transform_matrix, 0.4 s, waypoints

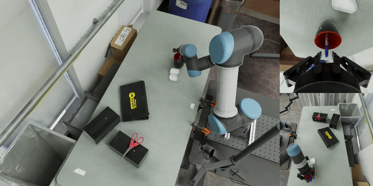R 445 -386 117, 23 -63 -75, 94 34 0, 40. Camera 355 701 1291, 17 -49 -86, -94 -34 0
matrix: -0.250 0.942 0.226 0.445 0.703 0.337 -0.626 -0.386 -0.666 0.002 -0.746 0.117; gripper: 0.040

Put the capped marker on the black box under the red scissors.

matrix: -0.249 0.941 0.229 0.447 0.701 0.338 -0.628 -0.391 -0.669 0.004 -0.744 0.113; gripper: 0.000
